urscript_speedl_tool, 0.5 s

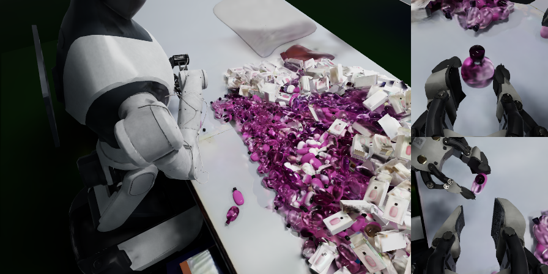R -100 765 844, -22 69 69, 97 6 25, 34. L -121 833 897, 89 36 -27, -29 1 -96, 37. Camera 919, 0 82 58, 100 0 0

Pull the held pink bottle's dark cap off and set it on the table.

speedl(in_tool([0.018, -0.008, 0.033, -0.07, -0.04, -0.08]), a=5) # right
rq_move(181) # right
speedl(in_tool([-0.005, 0.002, 0.003, -0.06, 0.19, -0.01]), a=5) # left
rq_move(255) # left
